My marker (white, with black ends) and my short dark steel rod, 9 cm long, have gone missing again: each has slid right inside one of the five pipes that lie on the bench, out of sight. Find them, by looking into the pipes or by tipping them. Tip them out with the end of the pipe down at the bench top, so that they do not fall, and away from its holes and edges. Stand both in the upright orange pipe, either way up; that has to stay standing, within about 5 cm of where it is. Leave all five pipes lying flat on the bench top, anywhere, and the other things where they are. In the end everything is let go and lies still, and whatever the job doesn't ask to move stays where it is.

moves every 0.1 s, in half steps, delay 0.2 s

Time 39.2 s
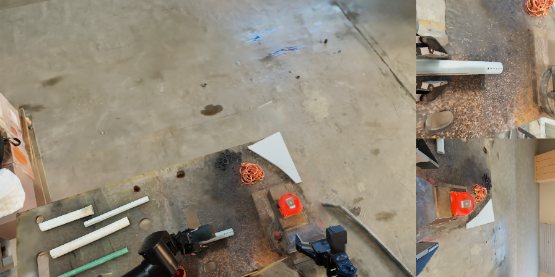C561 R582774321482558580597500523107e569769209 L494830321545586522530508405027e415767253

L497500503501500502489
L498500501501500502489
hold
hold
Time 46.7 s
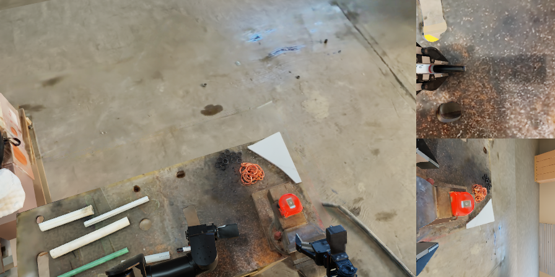C561 R582774321482558580597500523107e569769209 L494833317500600500519500402015e440763270

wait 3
L500464500
L500428500
L496396506511498488490
L492386501517494475490
L485408488521488458490
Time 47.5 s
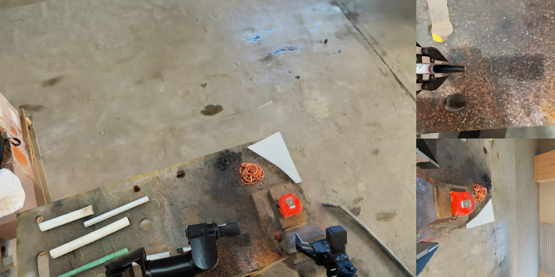C561 R582774321482558580597500523107e569769209 L494820316503600501520500402015e436763270

L484434478526484446490
L480446469524482443490
L479446465522480441490
L475448466522480441490e491526284
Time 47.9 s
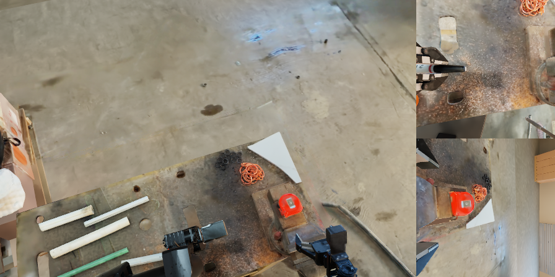C561 R582774321482558580597500523107e569769209 L493804314535591521529511405015e425768252

L470448468522478443490e504500284
L468452469522476443490
L465450472523478445490
L460454470521478446490e501440349
